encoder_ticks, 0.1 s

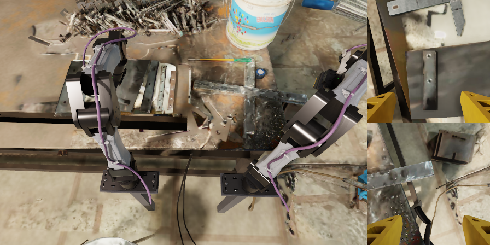R joints -46 95 89 -59 -12 -24, 297 -479 181, 44 -16 -88, -34 -94 0, 56. L joints 6 99 78 -60 -23 -71, 337 321 102, 10 41 -91, 98 -20 1, 62. Camera -197 25 803, 48 0 -88, 3 -100 1
1525,3126,3061,1381,1914,1780,56,2117,3180,2939,1361,1782,1245,62

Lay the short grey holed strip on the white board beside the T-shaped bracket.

1525,3126,3061,1381,1914,1780,56,2117,3196,2897,1422,1780,1242,63
